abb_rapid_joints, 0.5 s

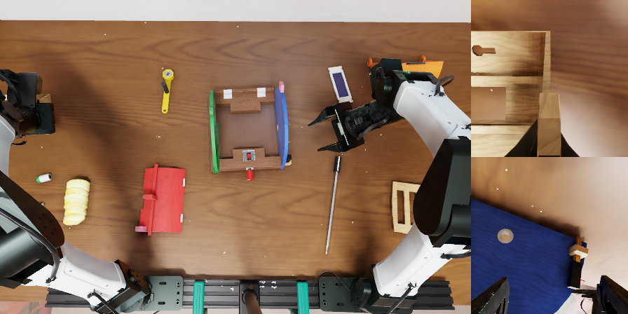R joints -2 114 80 -61 -40 59, 354 -160 88, -2 65 -76, -90 -33 -27, 59. L joints 34 107 77 -30 8 28, 390 496 105, 48 18 -86, 11 -98 -14, 3. Camera 63 34 786, 32 0 -95, 1 -100 0
T_ROB_R: MoveAbsJ [-2.2,114.2,80.0,-60.6,-40.4,59.3], vmax, fine, tool0;
T_ROB_R: g_MoveTo 59.1;
T_ROB_L: MoveAbsJ [33.6,107.2,76.6,-30.2,8.1,28.2], vmax, fine, tool0;
T_ROB_L: g_MoveTo 3.5;

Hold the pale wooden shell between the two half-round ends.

T_ROB_R: MoveAbsJ [-2.4,121.5,92.2,-62.7,-28.4,37.4], vmax, fine, tool0;
T_ROB_R: g_MoveTo 72.4;
T_ROB_L: MoveAbsJ [27.6,112.1,76.5,-15.2,-6.0,0.7], vmax, fine, tool0;
T_ROB_L: g_MoveTo 0.0;
